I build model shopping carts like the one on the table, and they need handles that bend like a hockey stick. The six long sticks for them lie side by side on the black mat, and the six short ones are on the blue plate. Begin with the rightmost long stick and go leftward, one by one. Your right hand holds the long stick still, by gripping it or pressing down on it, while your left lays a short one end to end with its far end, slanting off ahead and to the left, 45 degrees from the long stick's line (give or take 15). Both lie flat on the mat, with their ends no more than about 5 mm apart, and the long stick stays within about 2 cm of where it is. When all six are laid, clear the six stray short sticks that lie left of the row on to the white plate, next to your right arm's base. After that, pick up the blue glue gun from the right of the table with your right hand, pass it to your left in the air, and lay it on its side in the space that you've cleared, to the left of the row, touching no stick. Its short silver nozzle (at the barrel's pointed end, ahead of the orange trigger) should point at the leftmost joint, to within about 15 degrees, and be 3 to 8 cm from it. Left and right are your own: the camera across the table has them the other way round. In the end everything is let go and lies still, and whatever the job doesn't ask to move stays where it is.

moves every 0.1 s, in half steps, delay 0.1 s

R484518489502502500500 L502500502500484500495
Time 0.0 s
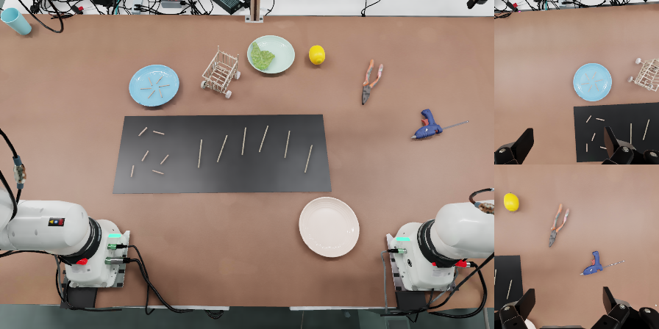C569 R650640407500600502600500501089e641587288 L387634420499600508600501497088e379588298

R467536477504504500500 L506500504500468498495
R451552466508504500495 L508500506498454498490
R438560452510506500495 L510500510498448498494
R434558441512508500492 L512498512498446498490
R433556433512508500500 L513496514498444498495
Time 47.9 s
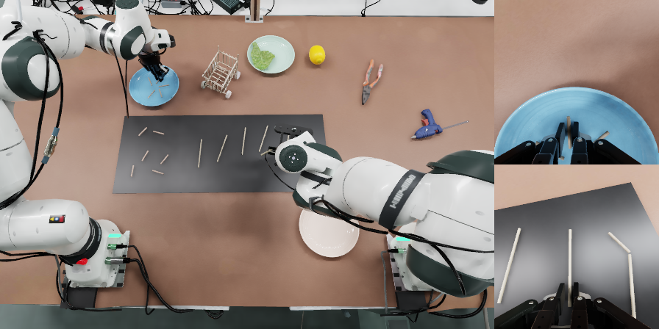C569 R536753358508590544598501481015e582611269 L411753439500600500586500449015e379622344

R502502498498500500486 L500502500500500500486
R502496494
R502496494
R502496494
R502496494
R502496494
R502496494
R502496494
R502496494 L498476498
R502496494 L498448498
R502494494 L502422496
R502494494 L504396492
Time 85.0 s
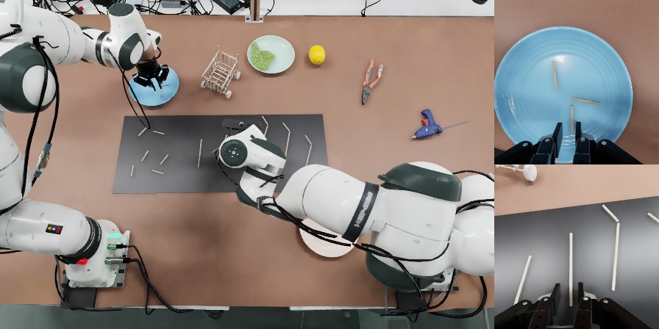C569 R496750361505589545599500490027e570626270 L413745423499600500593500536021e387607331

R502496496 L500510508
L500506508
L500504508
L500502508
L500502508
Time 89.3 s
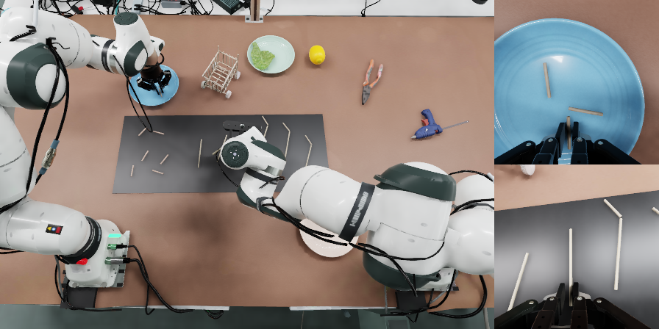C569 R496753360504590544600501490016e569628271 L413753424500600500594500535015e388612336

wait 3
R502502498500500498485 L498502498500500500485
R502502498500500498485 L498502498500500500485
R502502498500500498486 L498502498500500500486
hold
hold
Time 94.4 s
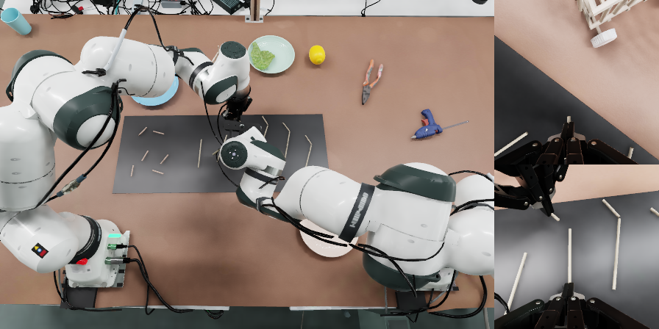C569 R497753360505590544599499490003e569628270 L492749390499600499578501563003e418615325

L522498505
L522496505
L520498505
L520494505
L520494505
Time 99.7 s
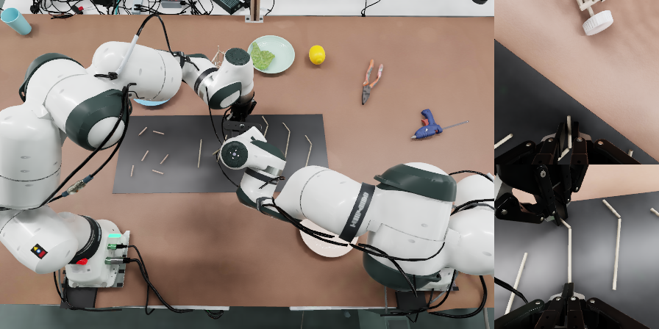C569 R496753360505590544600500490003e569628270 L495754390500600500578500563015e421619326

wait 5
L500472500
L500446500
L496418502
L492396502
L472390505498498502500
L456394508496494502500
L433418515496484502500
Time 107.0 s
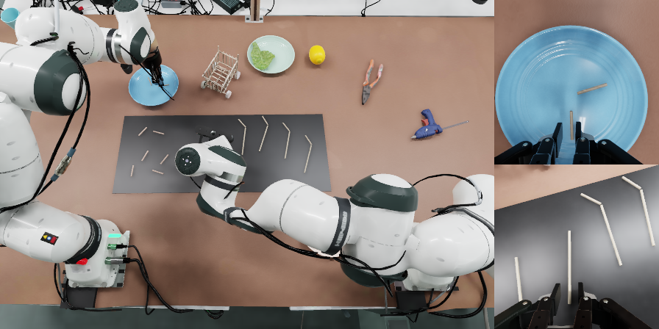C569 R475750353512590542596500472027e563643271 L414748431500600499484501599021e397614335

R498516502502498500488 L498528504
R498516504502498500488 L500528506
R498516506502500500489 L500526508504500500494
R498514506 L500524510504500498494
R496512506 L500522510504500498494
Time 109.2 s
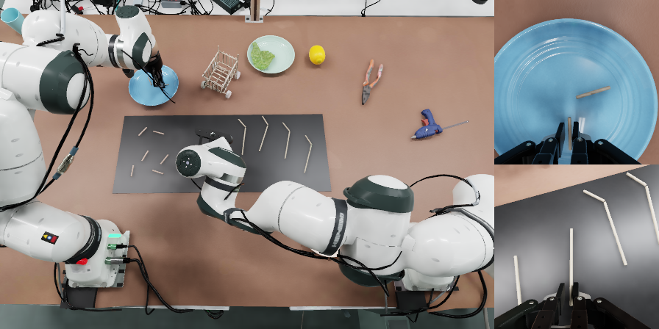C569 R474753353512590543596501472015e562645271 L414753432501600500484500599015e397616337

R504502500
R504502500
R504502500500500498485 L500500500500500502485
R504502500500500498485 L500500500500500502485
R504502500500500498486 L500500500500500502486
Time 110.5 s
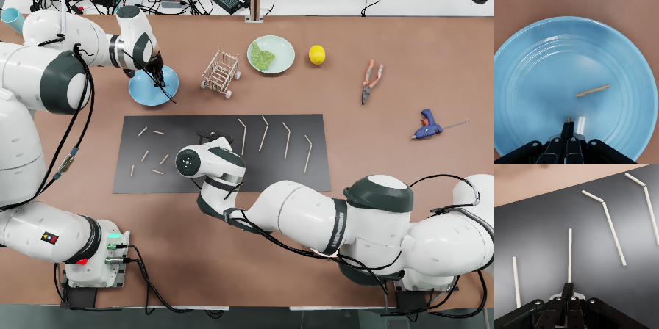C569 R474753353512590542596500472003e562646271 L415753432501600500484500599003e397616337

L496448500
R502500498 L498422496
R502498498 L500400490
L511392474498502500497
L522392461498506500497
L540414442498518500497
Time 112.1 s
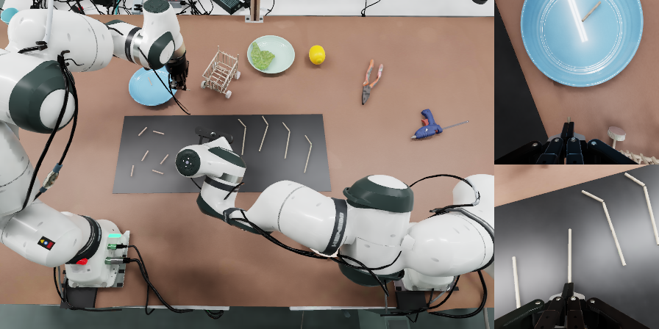C569 R474753353512590542596500472003e562646271 L442735414499600499533502594003e401604323

L559480424502548498497
L559480426502550498497
L559480426502550498497
L557480428502550498497
L557480428502548498497
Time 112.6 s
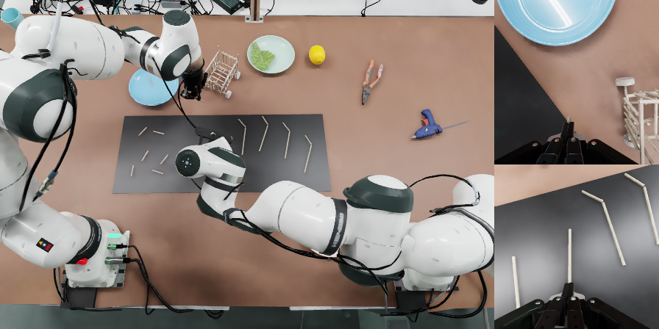C569 R474753353513590542596500472003e562646271 L456735403499600499559502581003e403603320

L557482428502548496497
L555484430502548496497
L555490430504548498497
L553498432504550498497
L548514436502540498497
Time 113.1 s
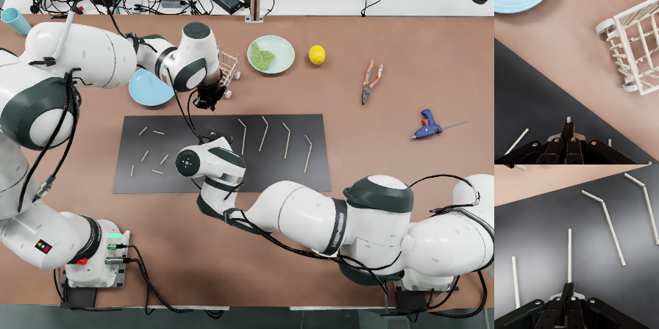C569 R474753353513590542596500472003e562646271 L470735393499600499579501561003e406603318

L542530444502530498497
L525528463502518498497
L513540477502512498497
L505546486502506498497
L502546490
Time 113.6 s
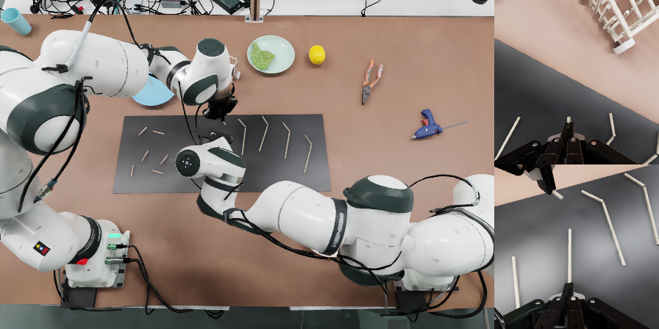C569 R474753353513590542596500472003e562646271 L478740385499600500587501549003e409604317

L500536492
L498528492
L496522494
L496518496
L496510496
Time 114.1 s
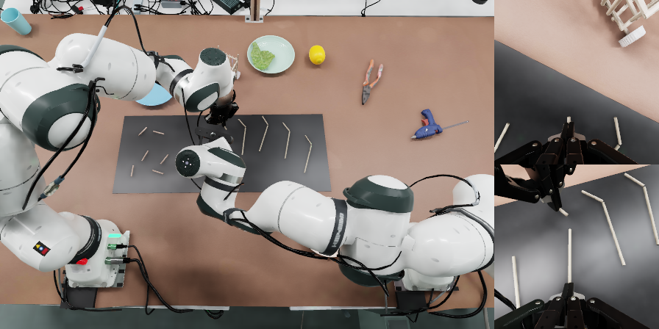C569 R474753353513590542596500472003e562646271 L478748384499600499588501548003e412607320

L496510498
L496510498
L496510498
L496510498
L496510498
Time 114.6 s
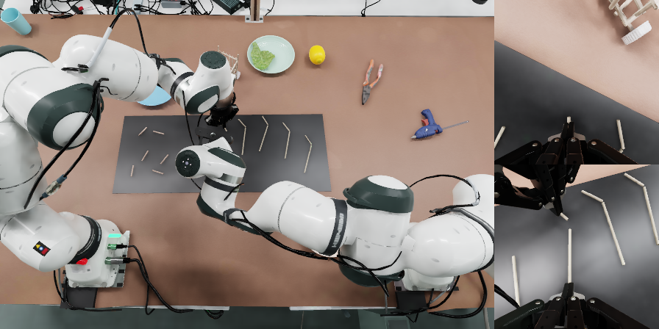C569 R474753353513590543596500472003e562646271 L478751384499600499588501548003e412609321

L496506498
L496504500
hold
hold
L498496500
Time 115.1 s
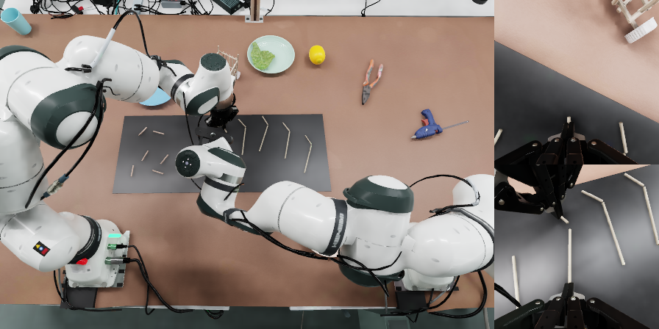C569 R474753353513590543596500472003e562646271 L478752384499600499588501547003e413609322

L498496500
L498496498
L496496496
L496498494
L494498494
L494496496
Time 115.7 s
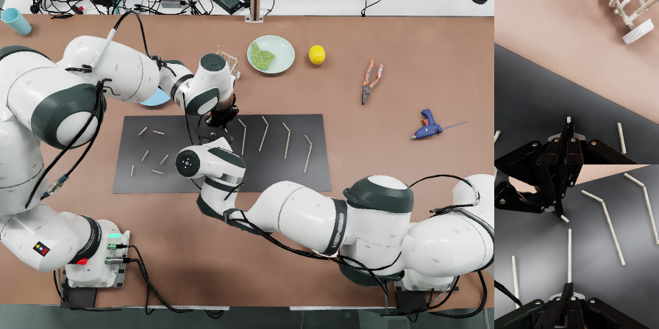C569 R474753353513590543596500472003e562646271 L478752384500600500588500547003e413609322

L496494496
L498492498
L498492498
L498492498
L498494498
L498496498
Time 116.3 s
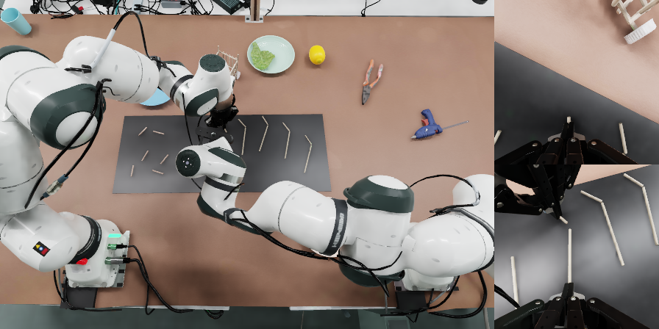C569 R475753353513590542596499472003e562645271 L478752384500600500588500548003e413609322

hold
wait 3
L500504498
L500506498
L502508498
L502508498
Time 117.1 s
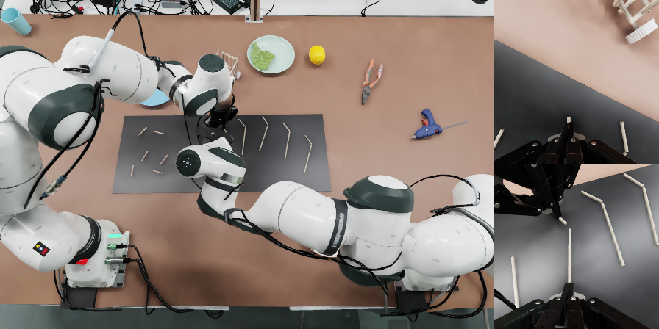C569 R475753353513590543596500472003e562645271 L478752383500600500588500548003e412609321

L504508498
L506510498
L506508498
L506508498
L506508498
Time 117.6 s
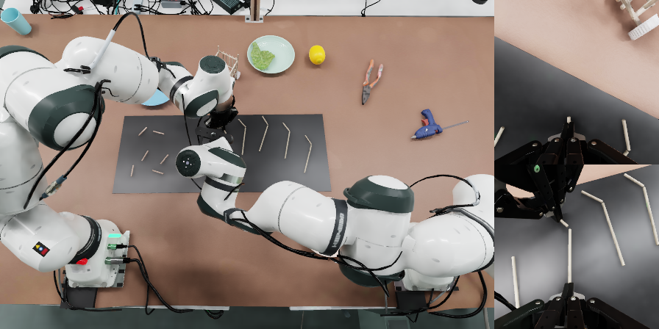C569 R475753353513590543596500472003e562645271 L478752382499600500588500548003e413609321

L506508500
L506506502
L504506504
L504506504
L504506504
L504506504
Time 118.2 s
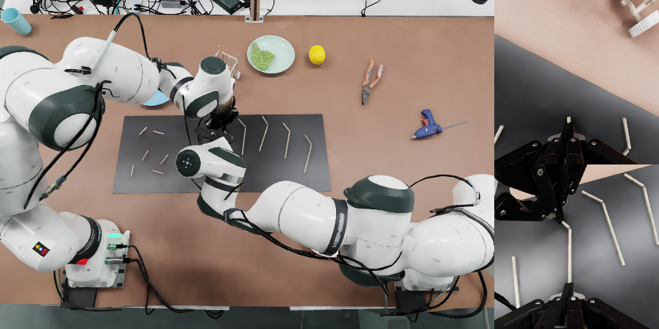C569 R474753353513590543596500472003e562645271 L478753382500600500588500548003e413609321

L502506502
L502506502
L502506502
L502506502
L502506502
L502506502
L502504502
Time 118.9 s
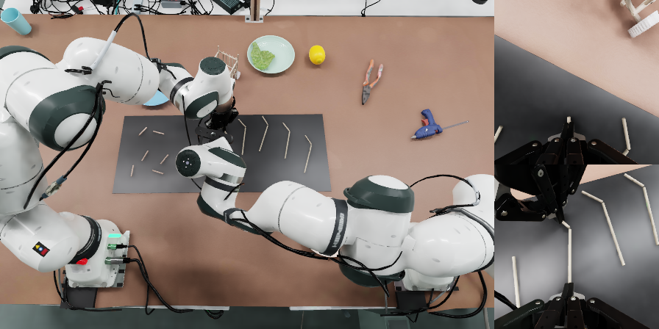C569 R474753353513590543596500472003e562645271 L478753382500600500588500548003e413609321

L502502502
hold
hold
hold
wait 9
L500500500498502500514
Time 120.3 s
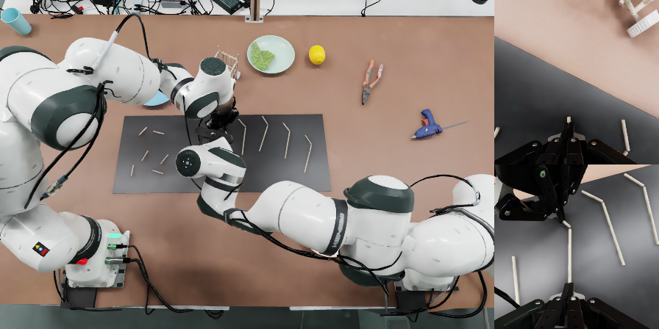C569 R474753353513590543596500472003e562645271 L478753382500600501588500548003e413609321

L500500500498502500512
L500500498498502500512
L498498498
hold
hold
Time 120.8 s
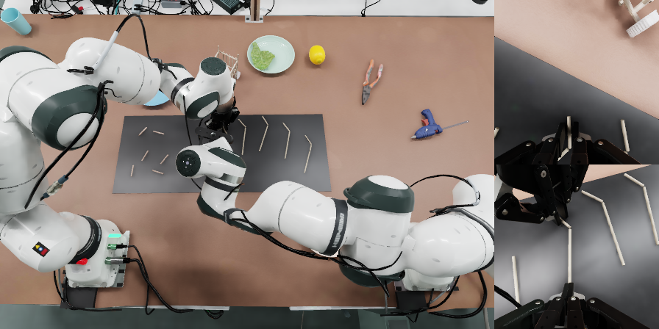C569 R474753353513590543596500472003e562645271 L479753382500600500588500548015e413609322

hold
hold
hold
hold
hold
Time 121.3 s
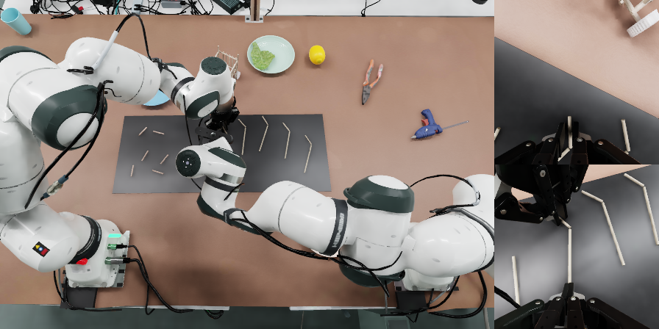C569 R474753353513590543596500472003e562645271 L478753382500600500588500547015e413609321

L500474498
L500448498
L498420500
L494400498
L480394505
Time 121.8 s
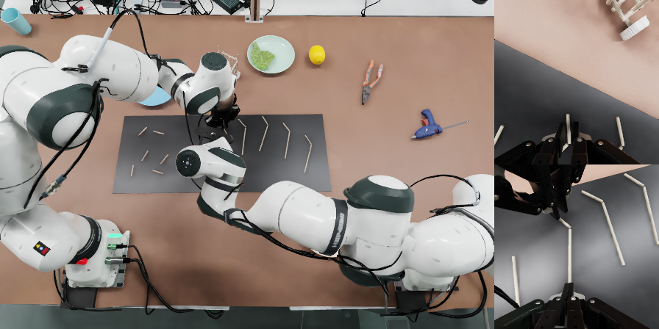C569 R474753353513590543596500472003e562645271 L479749383499600500589501546015e412608321

L466398509
L447420520
L433442529
L421468533
L417484533
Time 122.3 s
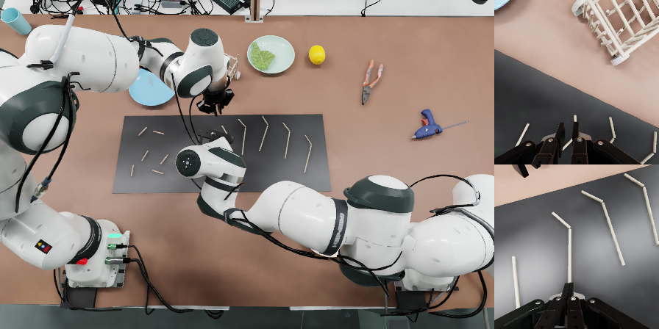C569 R474753353513590543596500472003e562645271 L473734389499600500589501546015e405602316

R498500500500500500520 L415494533
R498500500500500500520 L417494533
R498474498500500500519 L419492533500500498500
R496446498500500500505 L421490533
R474434491500490500500 L421490533
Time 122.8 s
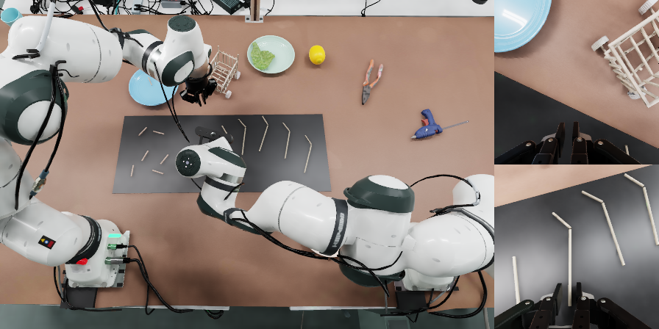C569 R474752353512590542596500472023e562645271 L458734399499600500589501546015e400601319

R455430484500482500500 L421490535
R433452473500470500500 L421490537500500498505
R421476469502462498500 L423488539500500498505
R419508469504466498505 L426488541502500498505
R419532475504470498505 L428488545
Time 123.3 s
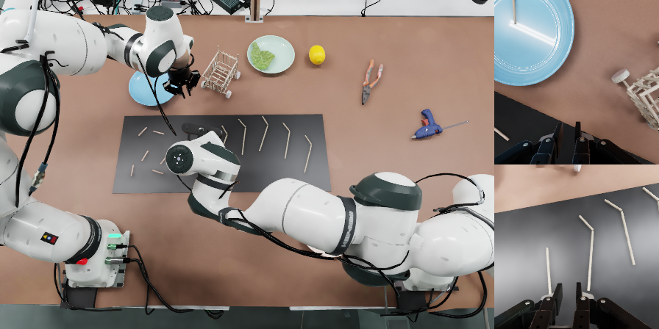C569 R465741349505591542599501486023e563642271 L443734408499600500590501544020e396601321

R440548492506482498505 L430490547
R460558508506488498500 L432492549
R477554515506494498500 L432494549
R484546513506496498500 L432498553
R484530509 L434502555498500498500
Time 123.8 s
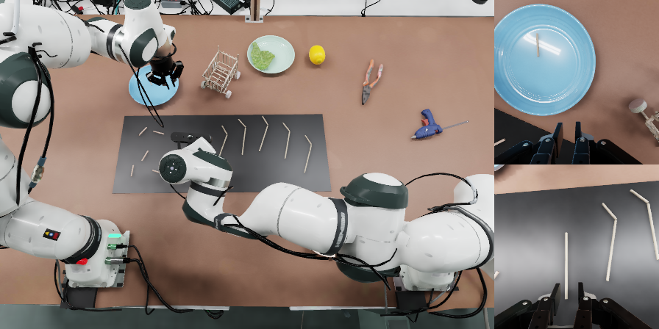C569 R458746346502591542600500495027e562648273 L428732417499600501590500544020e392602323

R484520505 L434506557
R484514503 L436508559
R486512505 L436508561
R486512505 L436510561
R488514504 L436512561
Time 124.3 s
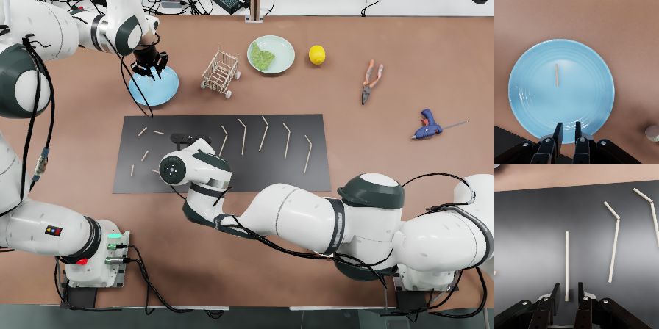C569 R457748346502590543600500496027e561650273 L414732426499600500590501543020e388604327

R490512504 L438524558500500498505
R492510504 L444532554500500498505
R494506504 L462530542500500498505
R496500504 L477538533
R498496502 L489540524
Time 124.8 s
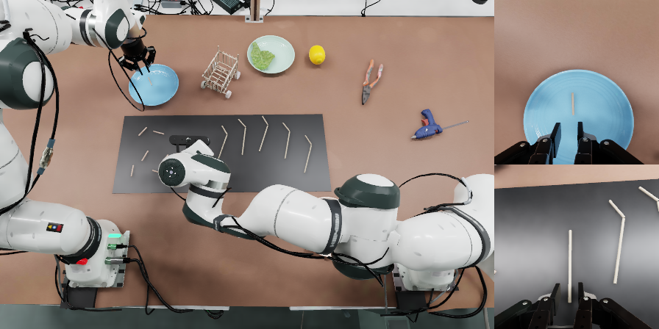C569 R456750347502590544600499497027e561653274 L402735435499600500590501543025e385609333

R500494502 L497540520
R502496500 L497538518
R504498498 L499528518
R504500496 L501524518
R504500496 L503520518
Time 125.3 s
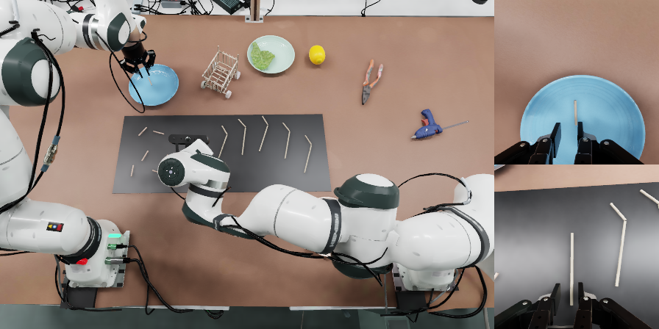C569 R456749348501590545600500497027e560653274 L400741436499600498591502542025e384612336

R504500496 L503522516
R504500496 L503520516
R504500496 L503522514
R504500496 L503522514
R504500498 L503516516
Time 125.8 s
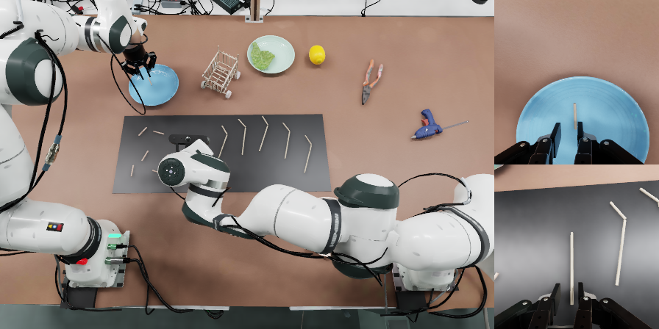C569 R456750347501590544600500497027e560653274 L400744436499600498591502542025e384614338

R504500498 L503512516
R504498498 L503508516
R504498500 L503506514
R504498500 L503504514
L500504510
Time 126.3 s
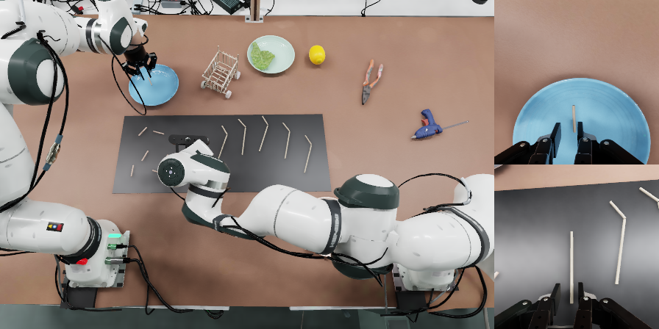C569 R456750347501590544600500497027e560653274 L400745437500600498590501543025e385614338

L502504506
L504502504
L504502502
hold
hold
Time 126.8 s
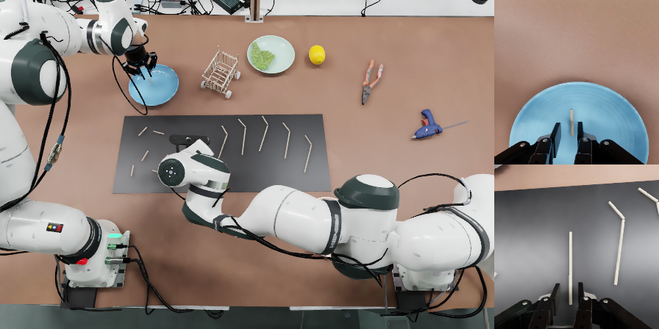C569 R456750347502590544600500496027e560653274 L400746438500600500590500543025e385615339

hold
hold
hold
hold
hold
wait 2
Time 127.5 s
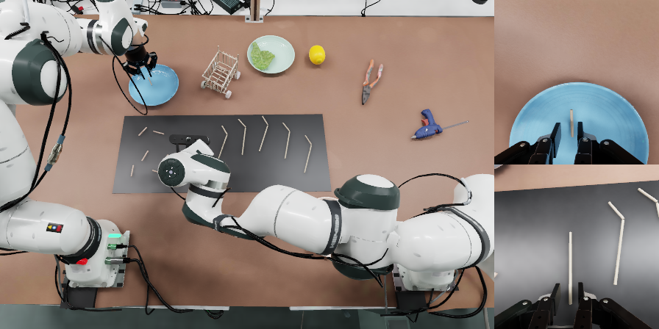C569 R456749347502590544600500496027e561653274 L400746438500600500590500543025e385615339

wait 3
R498508500 L500508498
R498516500 L502518500
R498518500 L502524500
R498518500 L502528502
R494516502 L502522502
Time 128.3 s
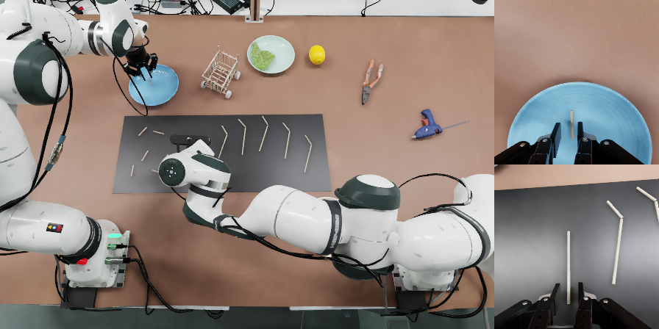C569 R457750347502590544600499496027e561653273 L400748438500600500590500543025e386616339

R494516502500498502488 L502518502
R492516502500498502488 L502514504
R492516504500498502489 L502512504
R490516504 L502510504
R490514504 L502510504500500500490
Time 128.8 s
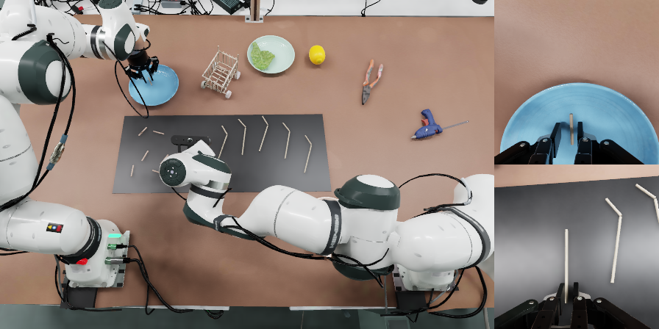C569 R457751347503590543600499495015e561653273 L400752437500600500590500543025e386618341

R488514504 L502508504500500500490
R488512504 L502506504500500500490
R488512506 L502504504
R490512506 L502502504
R492512506
